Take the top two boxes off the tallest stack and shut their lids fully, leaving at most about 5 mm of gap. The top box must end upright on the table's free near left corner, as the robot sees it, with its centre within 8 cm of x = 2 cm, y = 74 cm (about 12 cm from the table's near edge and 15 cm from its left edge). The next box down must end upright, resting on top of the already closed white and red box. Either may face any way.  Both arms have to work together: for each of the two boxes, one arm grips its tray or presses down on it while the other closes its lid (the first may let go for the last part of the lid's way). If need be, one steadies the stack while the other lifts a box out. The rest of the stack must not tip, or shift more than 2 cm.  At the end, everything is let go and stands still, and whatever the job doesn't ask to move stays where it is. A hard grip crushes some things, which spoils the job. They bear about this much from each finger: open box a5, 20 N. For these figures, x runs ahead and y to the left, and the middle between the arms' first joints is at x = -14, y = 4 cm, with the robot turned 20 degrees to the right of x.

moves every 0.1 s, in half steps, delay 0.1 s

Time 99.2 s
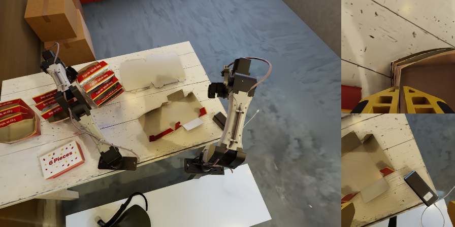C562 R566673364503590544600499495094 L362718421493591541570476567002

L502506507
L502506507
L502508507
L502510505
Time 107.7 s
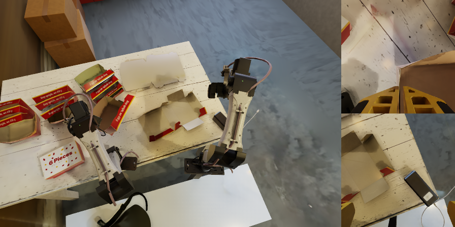C562 R566673364503590544600499495094 L408707339467588534535478591002

L503562492495490490500
L502558494497490490500
L501558498499490491500
L502564494495490490500
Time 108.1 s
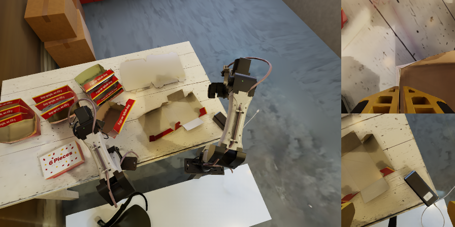C562 R566673364503590544600499495094 L408718338468589532533479592002

L502556494495490490500
L501544496499492491500
L502538494499492491500
L501532496498492493500
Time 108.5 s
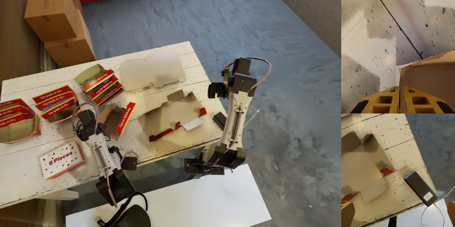C562 R566673364503590544600499495094 L408726338470591530531479593002

L501526498498494493500
L501522498498494493500
L501522496498494493500
L499524496498494495500
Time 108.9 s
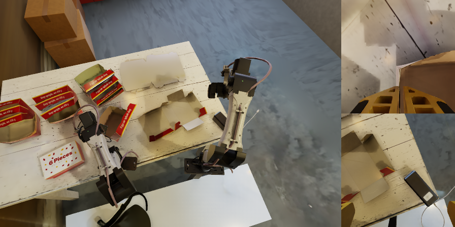C562 R566673364503590544600499495094 L408729338470591530531479593002

L499526496498494495500
L499520496498494495500
L499512496498494495500
L499506497498494495500
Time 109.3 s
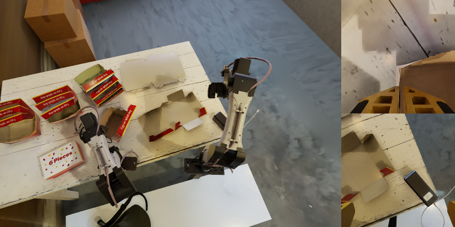C562 R566673364503590544600499495094 L408732338471591530531479593002

L499506497499494496500
L499506497499494496500
L499506497498494495500
L501506498498494495500
L501504498499496496500
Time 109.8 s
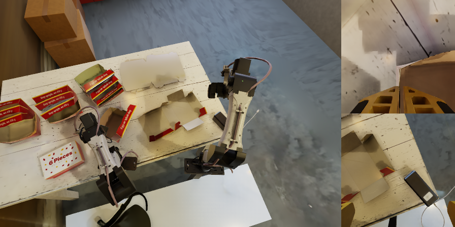C562 R566673364503590544600499495094 L408732337471591529529480593002

hold
hold
hold
hold
